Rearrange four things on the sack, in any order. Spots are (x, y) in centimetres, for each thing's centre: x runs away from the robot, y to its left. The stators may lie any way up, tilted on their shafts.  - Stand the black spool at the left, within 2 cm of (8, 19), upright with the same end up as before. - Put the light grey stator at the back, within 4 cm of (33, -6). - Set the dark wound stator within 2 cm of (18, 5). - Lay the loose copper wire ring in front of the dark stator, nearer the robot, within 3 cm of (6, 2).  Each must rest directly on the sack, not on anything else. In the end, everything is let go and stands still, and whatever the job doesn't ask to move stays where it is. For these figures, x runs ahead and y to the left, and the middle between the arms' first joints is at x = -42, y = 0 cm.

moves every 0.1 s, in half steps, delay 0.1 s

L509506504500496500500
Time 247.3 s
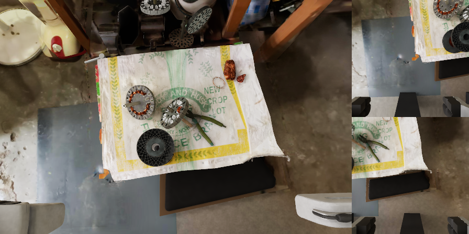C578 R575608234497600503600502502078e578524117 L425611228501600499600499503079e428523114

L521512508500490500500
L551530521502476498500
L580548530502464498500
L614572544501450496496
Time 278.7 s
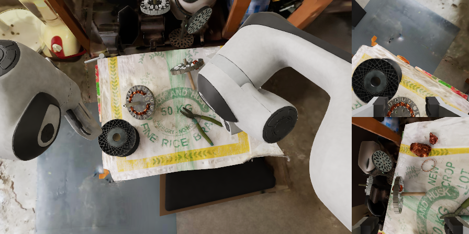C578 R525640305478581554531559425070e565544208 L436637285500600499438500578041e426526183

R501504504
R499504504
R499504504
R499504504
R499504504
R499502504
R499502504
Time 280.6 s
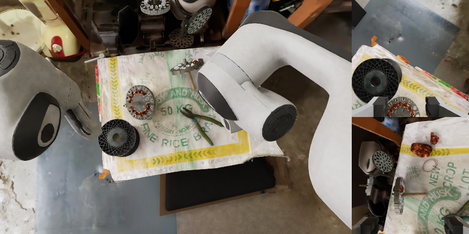C578 R525640306478581555531559425070e566544209 L436637285500600499438500578041e426526183

R519490549515506507500e496500499
R519488557519506508500e496500499
R517484565520504510500e494500499
R511478567520502510500e492500498
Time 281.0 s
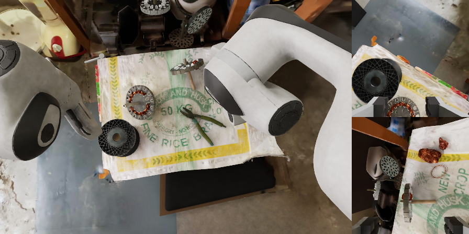C578 R529639313478576561527565429070e566545209 L436637285500600499438500578041e426526183

R503474566520500514500e490500498
R495472562517498518500e490500498
R490472557514494519500e491498496
R491472553512492519500e491498496
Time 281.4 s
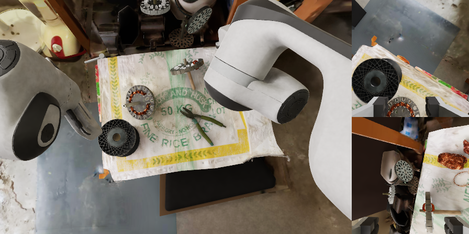C578 R530634325473568569522574436070e566546210 L436637285500600499438500578041e426526183

R486472548509488518500e491498496
R481474543507486518500e491498496
R474476538500484518500e491498496
R469480530494482517500e488498498
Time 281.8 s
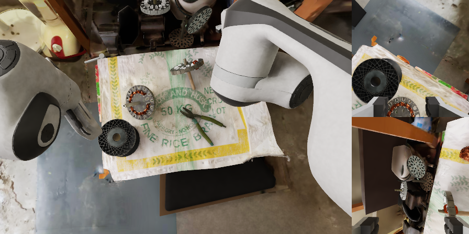C578 R529629334463561571518579441070e566546210 L436637285500600499438500578041e426526183

R467484524489482516500e488500498
R465492513483480513500e490500498
R465500503478480510500e490500498
R467510493472482507500e490500498
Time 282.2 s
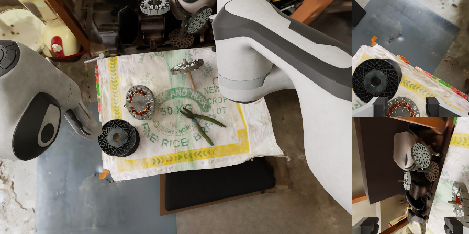C578 R523626338452561564518578439070e565547211 L436637285500600499438500578041e426526183

R472518486467484503500e490500498
R478526477464486499500e490502500
R486534471459490492500e490502500
R495540466458492487500e490502500
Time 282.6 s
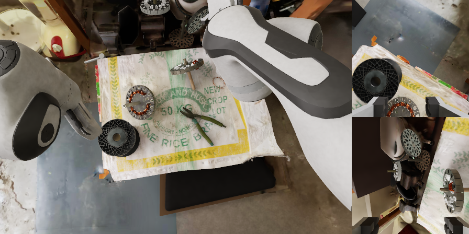C578 R519629337446569549522567429070e565547211 L436637285500600499438500578041e426526183

R506544462457496483500e490502500
R517546458455500479500e490502500
R527548459457504473500e492502500
R535546456457508469500e492502498
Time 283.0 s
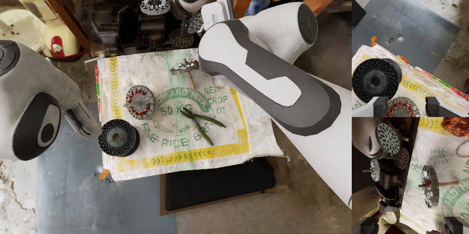C578 R519636331452582531529548417070e565548211 L436637285500600499438500578041e426526183

R543546458460512467500e492502498
R549542459464514466500e490500498
R555538460466516465500e490500498
R559534463471516463500e490500498
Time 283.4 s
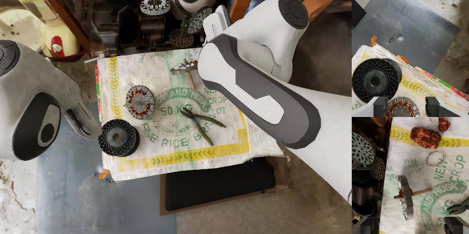C578 R525643325468593516531526409070e565548212 L436637285500600499438500578041e426526183

R560528465475518464500e490500498
R559524469478518467500e490500498
R557518473482518470500e490500498
R552514476483516472500e490500498
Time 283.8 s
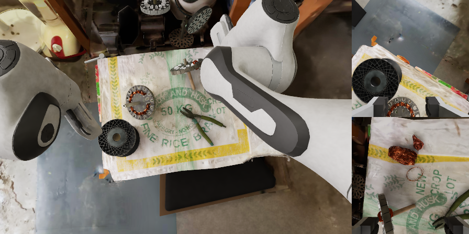C578 R533648321485599507526511404070e564548212 L436637285500600500438500578041e426526183

R545508479487514475500e490500498
R536504483488510479500e490498498
R528502485491508484500e493498496
R518498489492506488500e493498496
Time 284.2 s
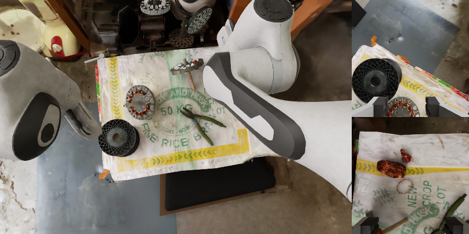C578 R538650319496600503522504402070e564549212 L436637285500600500438500578041e426526183

R514498491493504493500
R512498492495502493500
R512498492495502495500
R510498492495502495500
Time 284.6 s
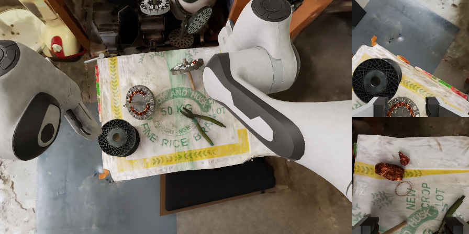C578 R539650319498600502521503402070e564549212 L436637285500600500438500578041e426526183

R507496493495502495500
R505496495
R503496496
hold
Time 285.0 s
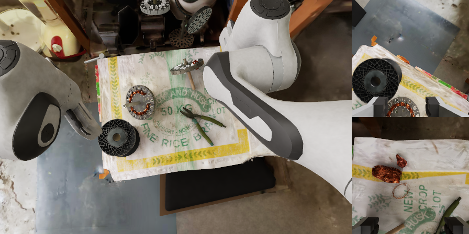C578 R540650318500600500520500402070e563549212 L436637285500600500438500578041e426526183

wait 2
R500508502
R497518504
R493544513
R489570522
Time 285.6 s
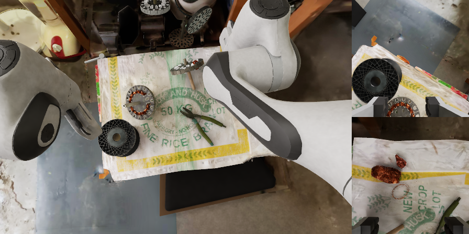C578 R540650318501600500520500402070e563550213 L436637285500600500438500578041e426526183

R485592534
R483604542
R483596542
R486582540
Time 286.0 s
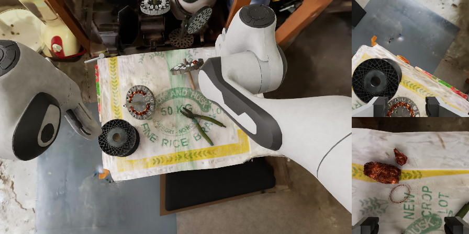C578 R539662320501600498520498402070e562556217 L436637285500600500438500578041e426526183

R489556534506500501500
R490536529506500501500
R493518523506500501500
R496506518506502501500
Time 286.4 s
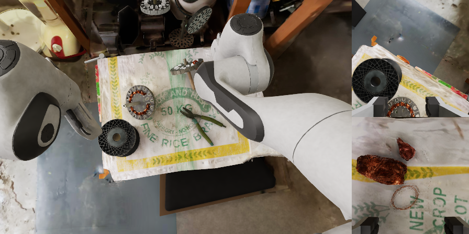C578 R538671323501600498520498402070e561564221 L436637285500600500438500578041e426526183

R497502514
R498502510
R498504510
R498504508
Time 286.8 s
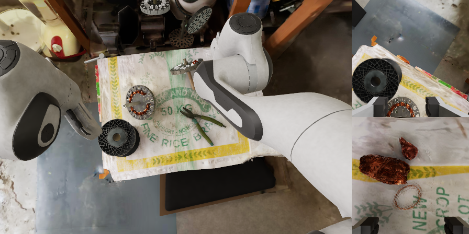C578 R537671324501600499520499402070e560565221 L436637285500600500438500578041e426526183

R498504508
R499504506
R499504504
R500502502
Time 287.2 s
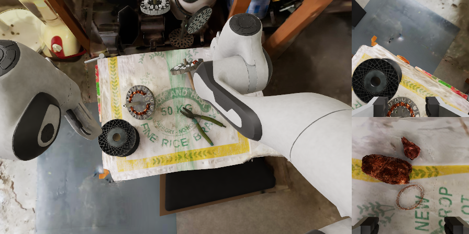C578 R537672325501600500520500402070e560565222 L436637285500600500438500578041e426526183

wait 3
R506508501
R512520502
R518540504
R519552506
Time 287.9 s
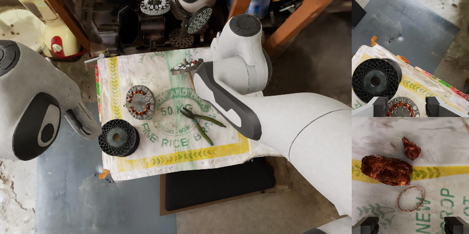C578 R538673325501600500519500402070e560567222 L436637285500600500438500578041e426526183

R517554508
R511550506
R507540506
R505528505
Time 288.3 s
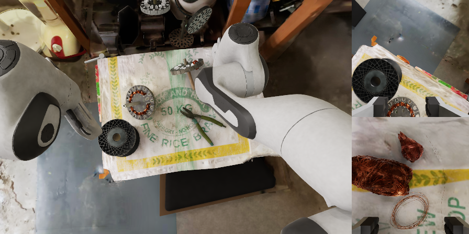C578 R540681325502600500519500402070e560571224 L436637285500600500438500578041e426526183

R505520505
R505514505
R505510505
R505510503
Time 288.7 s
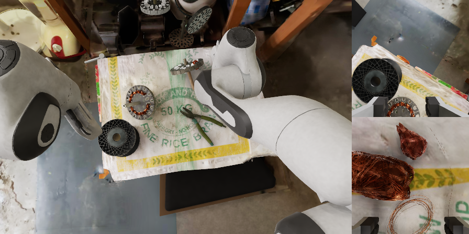C578 R540684326502600501519500402070e560574225 L436637285500600500438500578041e426526183

R505510503
R505510503
R505508503
R506508501
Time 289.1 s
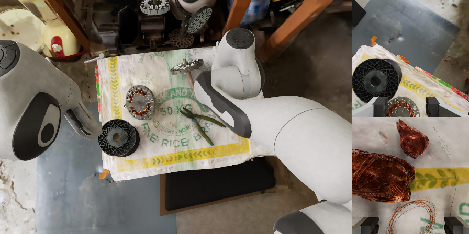C578 R539686326502600501519500402070e560575225 L436637285500600500438500578041e426526183

R506508501
R506508501
R506508501
R506510501
R506510501
R506510501
R506510501
R506510501
R506510501
R506510501
R506510501
R506510501
R506506501
R506500501
R506500501499498504495
R506500501499498504495
R506500501499498504495
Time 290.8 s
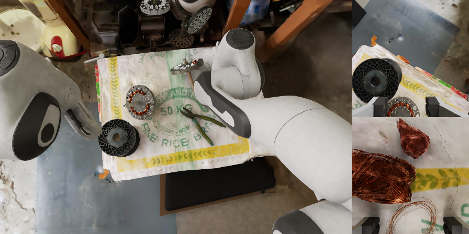C578 R540686326502600501519500402065e560575225 L436637285500600500438500578041e426526183

R504500501499496504495
R502500500499496504495
R502500498499496504495
R502500498500498502495
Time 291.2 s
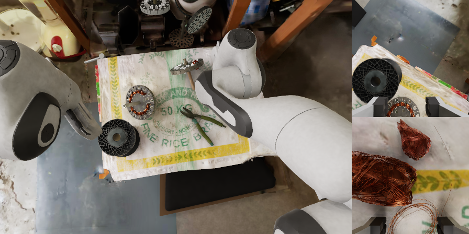C578 R540686326501600501519501402055e561575225 L436637285500600500438500578041e426526183

R500500498500498502495
R498500498500500500495
R498500498500500500495
R498500498500500500495
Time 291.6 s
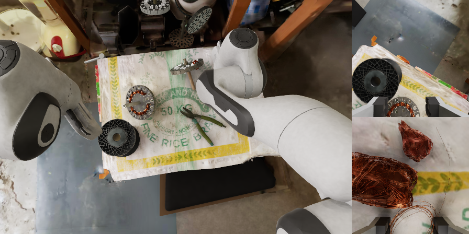C578 R540686326500600501520501402045e561575226 L436637285500600500438500578041e426526183

R498500498500500500495
R498500498500500500495
R498500498500500500508
hold
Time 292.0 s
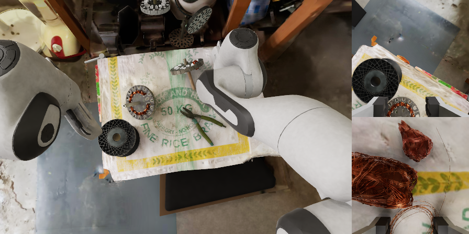C578 R540686326500600501520501402045e561575226 L436637285500600500438500578041e426526183

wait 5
R500490492
R501480486
R501448464
R502418441
